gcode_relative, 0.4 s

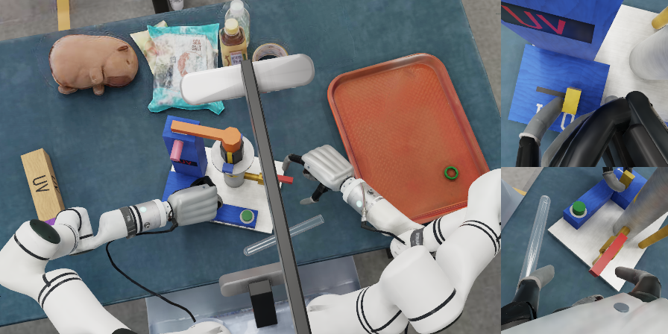R 325 -143 78, -4 66 -75, 95 26 17, 74, tips -1 80 140, -11 145 153, -14 79 83, -30 81 74, -49 81 77. L 356 77 57, 37 -7 -93, -18 -98 0, 41, tips 6 88 128, 27 124 146, 27 71 84, 38 79 72, 51 86 60. Camera -53 46 1417, 31 -7 -95, -22 -98 0

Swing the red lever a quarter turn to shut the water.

T1 G91 G1 X-23.4 Y1.9 Z-1.5 A0.0 B0.0 C0.0 S71.8
T2 G91 G1 X-2.6 Y6.0 Z40.3 A-1.0 B0.5 C-0.4 S37.5
